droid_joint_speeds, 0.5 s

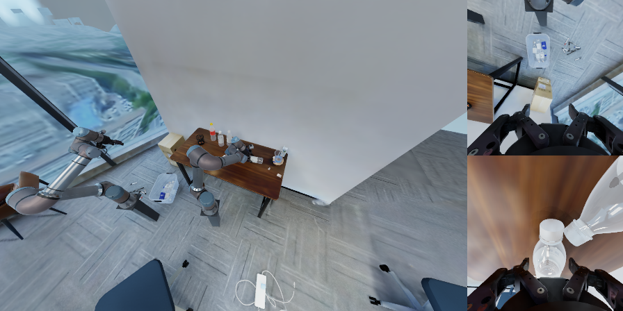R joints 52 -75 108 -144 -124 56, 471 -801 32, -11 -63 -77, 98 -18 0, 88. L joints 72 -127 111 -101 -82 -16, 370 469 261, 48 0 -88, -2 100 -1, 87. Camera -422 -669 1125, 65 5 -76, 7 -100 0

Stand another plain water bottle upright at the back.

[0.00, 0.01, 0.01, -0.02, 0.00, 0.01, 0.46, 0.00, 0.00, 0.00, 0.00, 0.00, 0.00, 0.00]
